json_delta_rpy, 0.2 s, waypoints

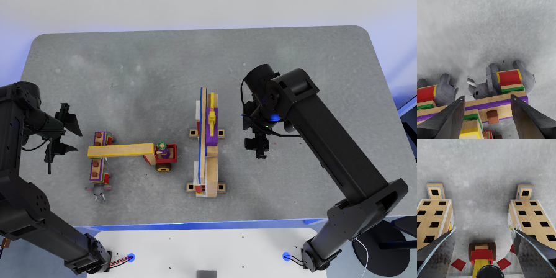R 301 -111 197, 1 26 -97, -100 3 0, 52. L 325 382 126, 5 -22 -98, 99 -11 7, 44. Camera 5 -8 847, 41 0 -91, -1 -100 0

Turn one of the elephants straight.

{"right": {"position": {"x": -0.3, "y": 0.6, "z": 0.0}, "rotation": {"roll": 0.4, "pitch": 0.2, "yaw": 0.0}, "grip": 0.58}, "left": {"position": {"x": 0.5, "y": 1.3, "z": -10.5}, "rotation": {"roll": -0.9, "pitch": 2.4, "yaw": 2.9}, "grip": 0.51}}
